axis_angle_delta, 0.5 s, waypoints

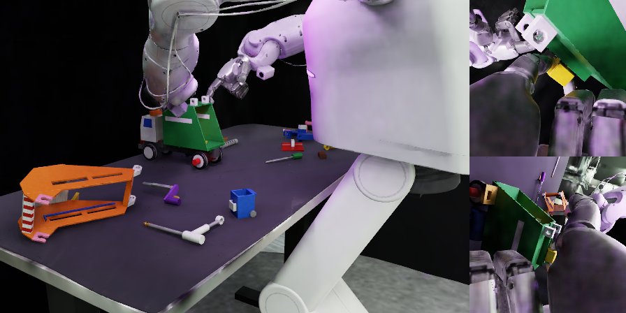R 485 -112 182, -49 69 -53, -81 -15 56, 92, tips -52 -42 201, -54 -150 200, -18 -75 99, 1 -78 91, 19 -87 80. L 550 13 194, 7 -86 -51, 100 8 0, 24, tips -42 80 196, -42 113 197, -17 75 101, 3 76 93, 21 82 84. Camera -227 922 338, 54 -80 -26, -83 -56 0

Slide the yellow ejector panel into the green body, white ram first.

right position: 0.0 0.0 0.0; rotation: 0.98 -0.12 0.17 0.1; gripper: 9.4; thumb: 0.0 0.0 0.0
left position: 0.1 0.0 0.0; rotation: -0.98 -0.14 -0.12 0.5; gripper: 3.6; thumb: -0.2 -0.4 0.2; index: -0.1 0.3 0.1
